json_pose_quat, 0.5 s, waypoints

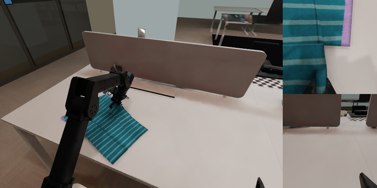R 246 -284 167, 100 7 -3, 7 -100 -2, 87. L 528 391 47, 27 43 -86, 96 -16 22, 12. Camera -39 6 603, 74 30 -60, 37 -93 0
{"right": {"position": [0.246, -0.284, 0.167], "rotation": [0.030, -0.716, -0.018, -0.697], "gripper": 0.087}, "left": {"position": [0.528, 0.391, 0.047], "rotation": [0.074, -0.718, -0.643, -0.254], "gripper": 0.012}}

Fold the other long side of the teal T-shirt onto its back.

{"right": {"position": [0.246, -0.285, 0.167]}, "left": {"position": [0.531, 0.397, 0.091], "rotation": [0.066, -0.688, -0.668, -0.276], "gripper": 0.000}}
